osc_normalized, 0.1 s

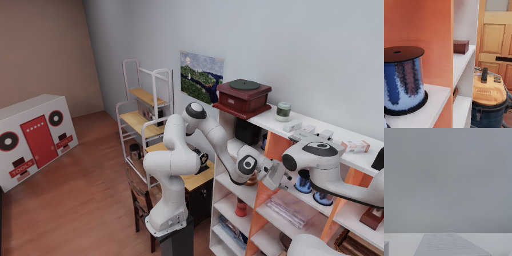R 558 -73 358, 100 0 2, 0 -100 0, 37. L 483 -5 89, 29 -88 -37, -95 -31 0, 77. Camera -411 -365 842, 54 70 -47, 79 -61 0

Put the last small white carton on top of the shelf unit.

[0.015, 0.002, -0.024, 0.000, 0.000, 0.000, 0.13, 0.000, 0.000, 0.000, 0.000, 0.000, 0.000, -1.00]
